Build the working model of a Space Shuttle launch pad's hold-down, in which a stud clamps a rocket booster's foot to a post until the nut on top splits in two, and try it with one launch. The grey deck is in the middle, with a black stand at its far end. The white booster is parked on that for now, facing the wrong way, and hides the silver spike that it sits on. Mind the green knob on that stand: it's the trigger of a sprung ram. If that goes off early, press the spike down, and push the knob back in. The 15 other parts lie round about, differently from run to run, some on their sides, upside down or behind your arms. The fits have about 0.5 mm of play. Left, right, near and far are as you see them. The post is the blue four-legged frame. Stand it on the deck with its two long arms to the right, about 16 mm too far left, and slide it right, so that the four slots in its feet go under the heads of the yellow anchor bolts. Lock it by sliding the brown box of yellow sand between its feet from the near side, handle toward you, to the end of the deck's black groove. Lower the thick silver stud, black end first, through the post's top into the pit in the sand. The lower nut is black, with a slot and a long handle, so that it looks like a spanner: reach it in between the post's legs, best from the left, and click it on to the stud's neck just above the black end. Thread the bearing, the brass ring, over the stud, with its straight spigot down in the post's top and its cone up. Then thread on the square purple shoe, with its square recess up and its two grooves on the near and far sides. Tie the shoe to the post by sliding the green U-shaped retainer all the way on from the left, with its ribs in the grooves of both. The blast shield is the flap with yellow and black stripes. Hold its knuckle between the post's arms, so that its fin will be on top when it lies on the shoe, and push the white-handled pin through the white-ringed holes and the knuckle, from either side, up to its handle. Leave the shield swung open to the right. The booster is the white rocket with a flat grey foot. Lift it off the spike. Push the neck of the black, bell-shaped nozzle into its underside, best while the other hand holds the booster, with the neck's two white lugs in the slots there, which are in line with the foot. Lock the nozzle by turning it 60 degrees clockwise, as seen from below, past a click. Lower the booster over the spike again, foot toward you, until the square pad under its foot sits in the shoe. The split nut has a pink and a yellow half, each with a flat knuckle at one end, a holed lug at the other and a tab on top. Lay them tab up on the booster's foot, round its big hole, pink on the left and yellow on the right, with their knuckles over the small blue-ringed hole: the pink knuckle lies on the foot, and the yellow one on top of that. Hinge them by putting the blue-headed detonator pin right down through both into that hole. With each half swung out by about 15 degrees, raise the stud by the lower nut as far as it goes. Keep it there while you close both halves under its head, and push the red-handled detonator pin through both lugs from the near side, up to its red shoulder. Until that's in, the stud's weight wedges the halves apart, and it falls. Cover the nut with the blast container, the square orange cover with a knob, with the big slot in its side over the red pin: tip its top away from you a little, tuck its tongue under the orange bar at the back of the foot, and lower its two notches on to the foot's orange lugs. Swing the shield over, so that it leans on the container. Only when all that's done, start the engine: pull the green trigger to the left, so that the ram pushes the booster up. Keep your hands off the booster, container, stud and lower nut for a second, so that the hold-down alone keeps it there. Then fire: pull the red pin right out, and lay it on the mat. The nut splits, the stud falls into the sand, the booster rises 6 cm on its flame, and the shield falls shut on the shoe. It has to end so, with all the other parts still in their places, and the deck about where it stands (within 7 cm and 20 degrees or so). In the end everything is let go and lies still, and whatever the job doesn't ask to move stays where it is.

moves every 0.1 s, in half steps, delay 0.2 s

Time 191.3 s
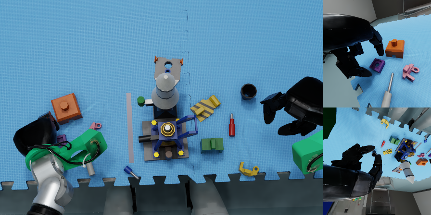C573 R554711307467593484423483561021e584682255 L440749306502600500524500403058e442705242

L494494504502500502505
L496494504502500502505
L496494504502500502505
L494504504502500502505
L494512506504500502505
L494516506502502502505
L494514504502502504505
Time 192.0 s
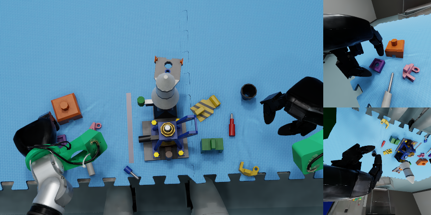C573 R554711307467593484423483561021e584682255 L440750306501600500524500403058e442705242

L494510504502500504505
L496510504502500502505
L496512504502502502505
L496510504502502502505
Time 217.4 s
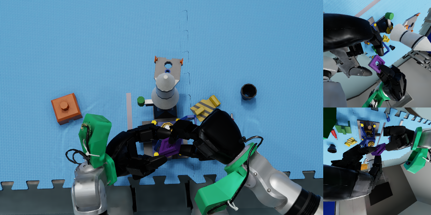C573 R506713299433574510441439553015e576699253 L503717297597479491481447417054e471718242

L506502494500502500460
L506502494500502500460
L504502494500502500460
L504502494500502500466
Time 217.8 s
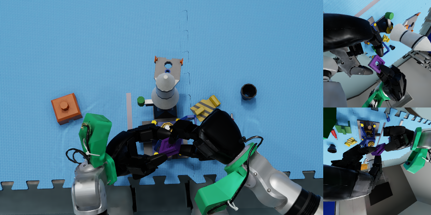C573 R506713298433574510441439553015e576699253 L503717297597479490480447417043e471717242

L504502494500502500466
L504502496500502500466
L504502496
L504502496
L504502496
L504502496
L504502496
L504502496
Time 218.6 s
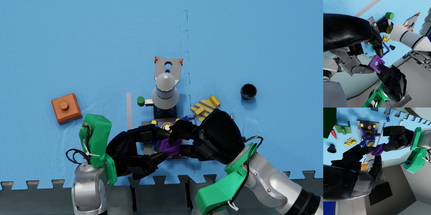C573 R506713298433574510441439553015e576699253 L503718297597479490481447417039e471718242

L504500496
L502500496
L502500496
L502498496
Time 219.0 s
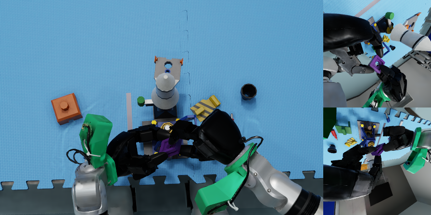C573 R506714298433574509441440553015e576699253 L503718296597480490481447417039e471718242

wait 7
R500500500502500500521
R500500500502500500521
R500500500500500500516
R500502500500498500510
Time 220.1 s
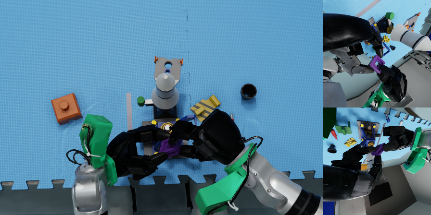C573 R506713298433574510441439553017e576699253 L503718296597480490481447417039e471718241

R498502498500498498507
R498502496500498498506 L498500504
R498502496498498498505 L496502506
R498502496498496500505 L496502504
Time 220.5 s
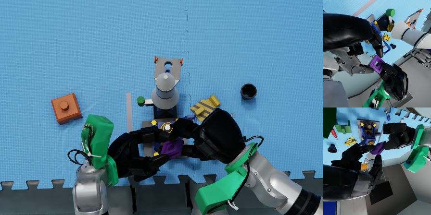C573 R506713299433573511442439553024e576699253 L504718295597478489479447418039e471718241

R498502494498496500505 L498502504
R498502494 L498500504
R496500494 L498500504
R496502494 L498500504
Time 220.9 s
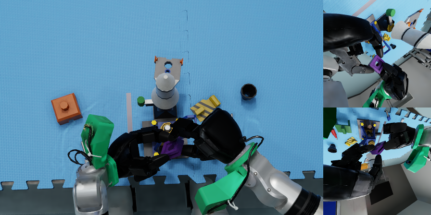C573 R506713299433573511442439553025e576699253 L504718295597478489479447418039e471718241

R498502494 L498500504
R498502494 L498500504
R498502494 L498500504
R498502494 L498500504
R498502494
R498502496
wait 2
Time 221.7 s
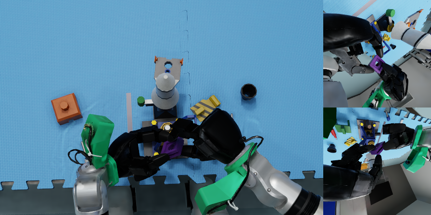C573 R506713299433573511441439553025e576699253 L504718296597479489479447418039e471718241

hold
R512488497
R522474496
R531464494
R529460494
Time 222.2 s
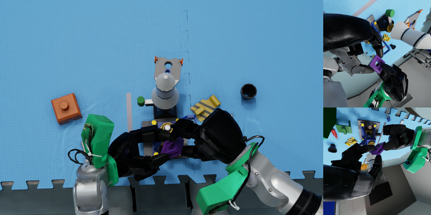C573 R507712299433574510441439553025e577699253 L504718296597479489479447418039e471718241

R518474495
R506486496
hold
hold
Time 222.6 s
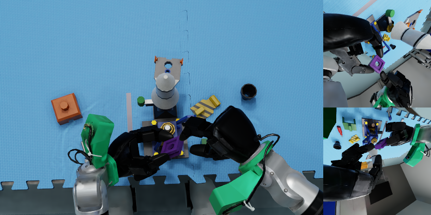C573 R512707298433573510441439553025e581695251 L504718296597479489479447418039e471718241

hold
hold
hold
R532504506495500492500 L500504506509500511490
R559508514489500483500 L499506514518498523490
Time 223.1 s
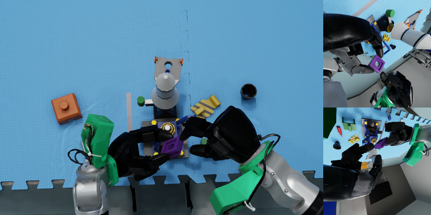C573 R512707298433573510441439553025e581694251 L504718296597479489479447418039e471718242

R551506514491500487500 L499504512515498519490
R551502514489500489500 L501504510515500517490
R563504517487498485500 L501504510515498517490
R577506520486498479500 L501504512518498521490
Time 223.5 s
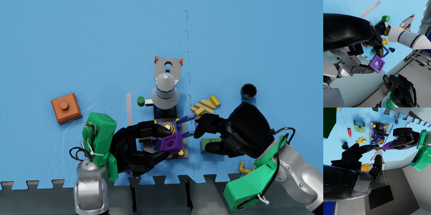C573 R519708299439579506436446555025e584689250 L503719298599489489485452414039e470717242

R579504522485498481500 L501504512518498521490
R580500524485500481500 L501502514520498524490
R580500524485500481500 L501504514518498521490
R582500524485500481500 L499504516520498524490
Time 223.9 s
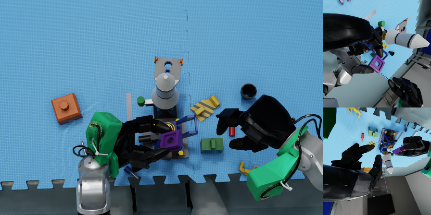C573 R530710301448585498430459558025e586684250 L503720300599500490491458410039e469717242

R583502522485500481500 L499504516522498526490
R567504519487500485500 L499504514518498521490
R559504514489502487500 L501506514518498523490
R553502514489502487500 L499504516520498524490
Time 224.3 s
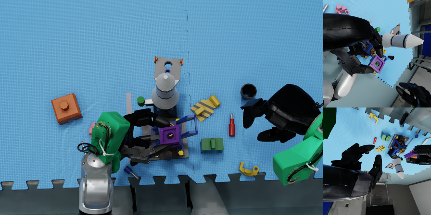C573 R544711305459591489425473560025e586681252 L502720303599515492497468405039e469717243

R543500511493502491500 L499506514518498521490
R525498508 L499506514520498524490
R512498503 L499506518524496528490
R504496504 L497508520526496532490
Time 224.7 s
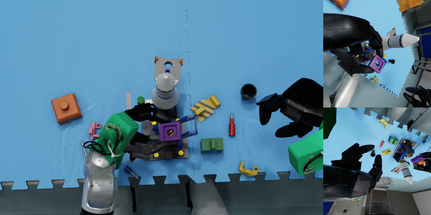C573 R553712307467593483422484561025e585680255 L503722305596529495501479402039e468717244

R504494506 L498506522526496532490
R504494506 L499504516518496523490
R504494506 L497506510511498513490
R502494504 L498512506507498509490
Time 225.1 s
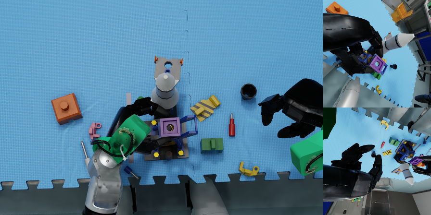C573 R554712307468593482422485561025e585680255 L502723308589545502505493400039e467717244

R502494504 L498516506506498506490
R502494506 L496518504506498506490
R504494506 L496514504506498506490
R504494506 L498508502
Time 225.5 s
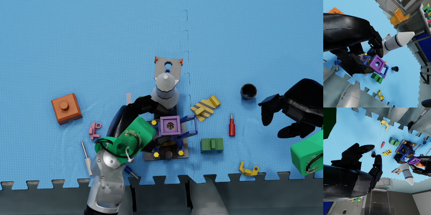C573 R554712307468593482422485561025e585680255 L502725310587550504506498400039e467717244

R502494504 L498504502
R502494504 L496502500
R502494504 L496502500
R504494506
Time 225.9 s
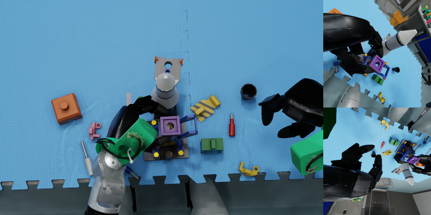C573 R554712307468593482422484561025e585680255 L502726310586551505506500400039e467717243

R504494506
R504496504
R504496504
R504496504
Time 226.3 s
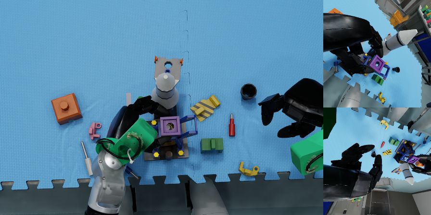C573 R554712307467593482422484561025e585680255 L502726310586551505506500400039e467717243

R504496504
R502496504
R502494504
R502496504
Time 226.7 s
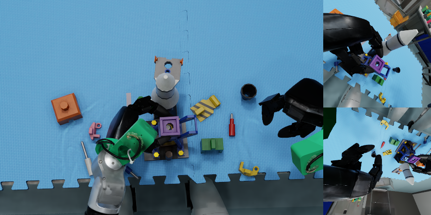C573 R554712307467593482422484561025e585680255 L502726310585552506507500400039e467717243

R502496504
R502494504
R502494504
R500494504 L498504502
R502494504 L496508502
R502496504 L496514502498498498490
R502496504 L496516502
R502496504 L498510502
R500494504 L500504500
